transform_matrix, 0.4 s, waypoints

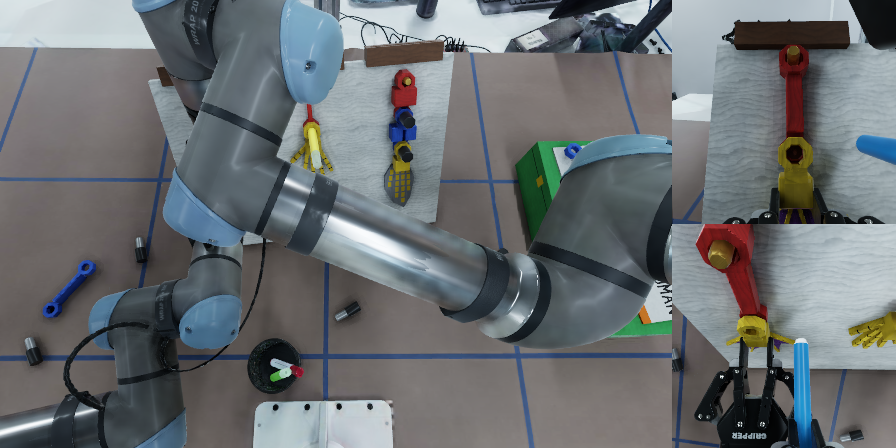R 475 119 272, -13 -1 -99, 13 -99 0, 14. L 525 179 178, 92 12 -37, 13 -99 0, 30. Camera 199 -14 797, 34 -2 -94, -1 -100 2
right matrix: 0.983 0.128 -0.128 0.475 0.128 -0.992 -0.012 0.119 -0.129 -0.004 -0.992 0.272; gripper: 0.014
left matrix: 0.370 0.131 0.920 0.525 0.049 -0.991 0.122 0.179 0.928 0.000 -0.373 0.178; gripper: 0.030

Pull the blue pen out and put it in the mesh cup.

right matrix: 0.982 0.132 -0.134 0.475 0.131 -0.991 -0.017 0.111 -0.135 0.000 -0.991 0.271; gripper: 0.000
left matrix: 0.695 0.060 0.716 0.425 0.064 -0.998 0.022 0.224 0.716 0.031 -0.697 0.136; gripper: 0.014
